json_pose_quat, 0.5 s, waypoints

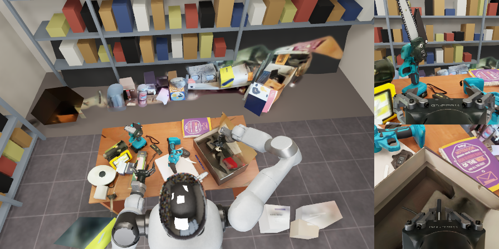R 564 -241 88, 28 42 -87, 89 -45 7, 20. L 428 227 177, 96 -12 -25, -13 -99 0, 102. Camera -140 -8 1393, 56 -3 -83, -8 -100 -1
{"right": {"position": [0.564, -0.241, 0.088], "rotation": [0.106, -0.818, -0.514, -0.237], "gripper": 0.020}, "left": {"position": [0.428, 0.227, 0.177], "rotation": [0.040, 0.788, -0.049, 0.613], "gripper": 0.102}}

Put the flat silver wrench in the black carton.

{"right": {"position": [0.560, -0.251, 0.133], "rotation": [0.106, -0.817, -0.514, -0.239], "gripper": 0.021}}
